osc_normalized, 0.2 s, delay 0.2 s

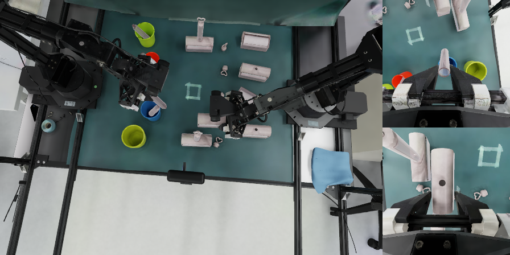R -119 -106 112, -1 41 -91, 100 3 1, 45. L -88 123 228, -10 -36 -93, -97 24 1, 20. Camera -315 -9 901, 20 1 -98, 8 -100 1

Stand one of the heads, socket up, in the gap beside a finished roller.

[-0.003, 0.068, -0.058, 0.000, 0.000, 0.000, 1.00, 0.000, 0.000, 0.000, 0.000, 0.000, 0.000, 1.00]
